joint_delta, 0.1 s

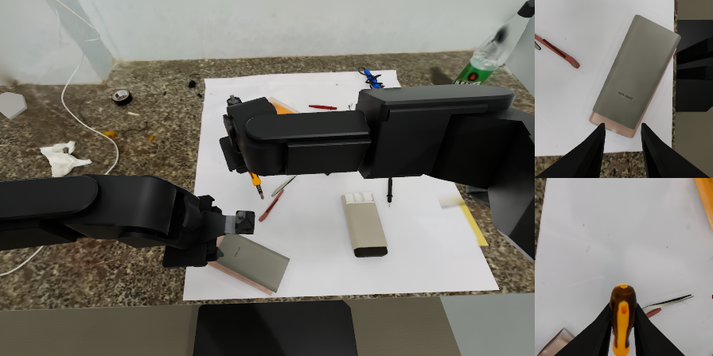R joints -60 5 93 -96 -65 -71 74, 501 63 84, 18 7 -98, 36 -93 0, 20. L joints 49 -51 -88 130 49 -9 -65, 327 114 97, 1 -32 -95, -100 0 -1, 34. Torso joints 45. Base. Camera 219 26 516, 50 0 -87, 0 -100 0

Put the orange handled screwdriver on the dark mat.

R495593502430481557480486 L461535528510487665461499
